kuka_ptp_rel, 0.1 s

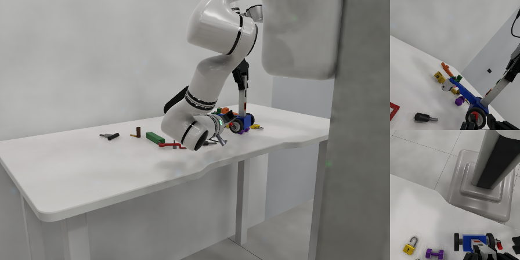R joints 80 103 -128 -70 84 102 -126, 239 -40 180, -22 -7 -97, -31 95 0, 18. L joints 11 -111 123 44 35 70 -68, 209 60 86, 49 -86 -16, -60 -46 65, 23. Camera -465 763 318, 73 -63 -26, -65 -76 0

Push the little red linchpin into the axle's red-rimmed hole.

R: PTP_REL {A1 -0.67, A2 0.34, A3 -0.50, A4 -0.05, A5 -0.52, A6 -0.70, A7 -0.19}
R: GRIP(0.0)
L: GRIP(24.0)
